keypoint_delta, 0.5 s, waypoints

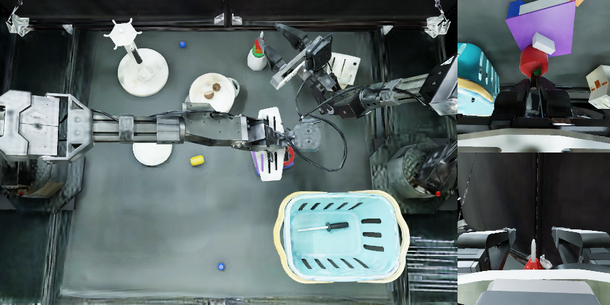R 99 684 424, -67 -12 73, 74 -1 68, 44. L 134 728 156, 57 82 0, 0 0 100, 8. Camera 850, 0 98 21, 100 0 0

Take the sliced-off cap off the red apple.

R506458440458528402436533460 L496470495501500495501501511
